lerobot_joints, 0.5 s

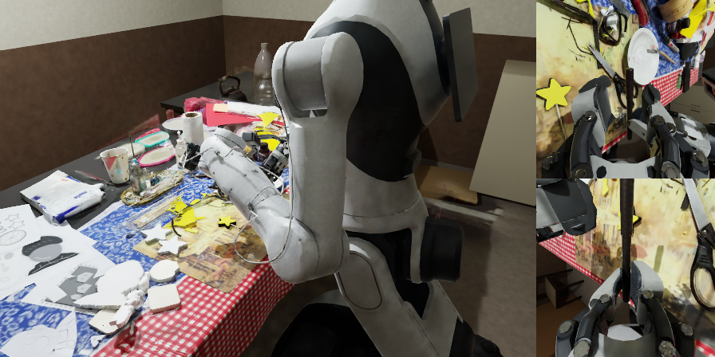R joints -82 -54 44 -128 -25 41 41, 267 12 103, 34 62 -71, 15 -78 -61, 9. L joints 95 -70 -72 -124 30 22 -56, 334 53 138, 42 -66 -62, -8 -71 70, 33. Camera -258 823 659, 46 -75 -48, -85 -52 0
{"right_j1.pos": -82.4, "right_j2.pos": -53.7, "right_j3.pos": 44.0, "right_j4.pos": -127.7, "right_j5.pos": -25.0, "right_j6.pos": 41.2, "right_j7.pos": 40.9, "right_grip.pos": 7, "left_j1.pos": 94.8, "left_j2.pos": -69.5, "left_j3.pos": -72.4, "left_j4.pos": -123.7, "left_j5.pos": 30.5, "left_j6.pos": 22.3, "left_j7.pos": -56.3, "left_grip.pos": 28}

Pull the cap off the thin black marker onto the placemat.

{"right_j1.pos": -82.4, "right_j2.pos": -53.7, "right_j3.pos": 44.0, "right_j4.pos": -127.7, "right_j5.pos": -25.0, "right_j6.pos": 41.2, "right_j7.pos": 40.8, "right_grip.pos": 0, "left_j1.pos": 93.4, "left_j2.pos": -71.7, "left_j3.pos": -69.4, "left_j4.pos": -120.4, "left_j5.pos": 32.4, "left_j6.pos": 21.8, "left_j7.pos": -54.3, "left_grip.pos": 23}
